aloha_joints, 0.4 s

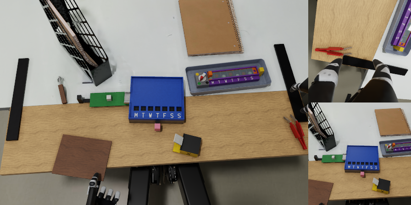R joints -96 -69 120 7 3 -1 14, 484 -366 134, 15 5 -99, 92 36 15, 54, tips 11 32 210, 15 100 204, -3 54 137, -25 64 135, -47 75 135. L joints 20 14 -20 -35 -73 6 61, 293 216 4, 99 12 7, 7 1 -100, 29, tips 7 50 190, 16 132 185, 25 88 133, 47 95 126, 69 106 120. Camera 119 51 891, 42 0 -91, -1 -100 0
[0.342, 0.237, -0.350, -0.610, -1.272, 0.112, 1.066, 0.30, 0.007, 0.050, 0.190, 0.016, 0.132, 0.185, 0.025, 0.088, 0.133, 0.047, 0.095, 0.126, 0.069, 0.106, 0.120, -1.680, -1.200, 2.088, 0.122, 0.049, -0.013, 0.247, 0.55, 0.011, 0.032, 0.210, 0.015, 0.100, 0.204, -0.003, 0.054, 0.137, -0.025, 0.064, 0.135, -0.047, 0.075, 0.135]

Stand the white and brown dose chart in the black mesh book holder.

[0.342, 0.236, -0.353, -0.604, -1.266, 0.113, 1.060, 0.02, 0.009, 0.063, 0.194, 0.017, 0.124, 0.183, 0.025, 0.088, 0.133, 0.047, 0.095, 0.126, 0.069, 0.106, 0.120, -1.680, -1.200, 2.088, 0.122, 0.049, -0.013, 0.247, 0.61, 0.010, 0.032, 0.210, 0.015, 0.099, 0.204, -0.003, 0.054, 0.137, -0.025, 0.064, 0.135, -0.047, 0.075, 0.135]
